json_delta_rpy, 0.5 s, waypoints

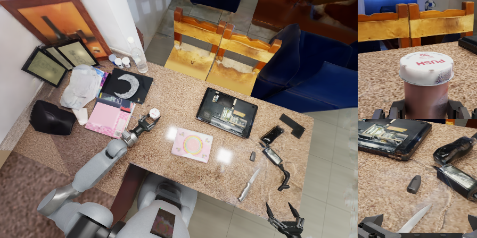R 293 -467 154, 75 30 -59, 36 -93 -2, 102. L 498 256 39, 90 -33 -27, -35 -94 0, 48. Camera 322 36 916, 22 9 -97, 37 -93 0

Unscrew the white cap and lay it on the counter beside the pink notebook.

{"right": {"position": {"x": 29.5, "y": 93.5, "z": -2.7}, "rotation": {"roll": 0.3, "pitch": 0.5, "yaw": 5.8}, "grip": 0.87}, "left": {"position": {"x": 10.8, "y": -18.2, "z": 50.1}, "rotation": {"roll": 11.2, "pitch": -2.2, "yaw": -5.6}, "grip": 0.05}}
